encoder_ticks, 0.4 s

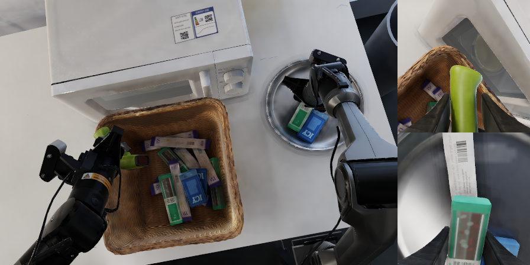R joints -8 115 -71 -5 46 34, 384 -349 36, 9 -8 -99, -62 -79 0, 34. L joints -43 80 -66 37 55 -114, 309 116 256, 67 -3 -74, 57 -62 54, 31. Camera 158 -104 889, 22 6 -97, -16 -98 -10
1959,3362,1237,1995,2567,2439,34,1554,2962,1297,2469,2676,756,31

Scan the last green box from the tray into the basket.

1968,3236,1207,2043,2682,2390,30,1554,2962,1297,2469,2676,756,0
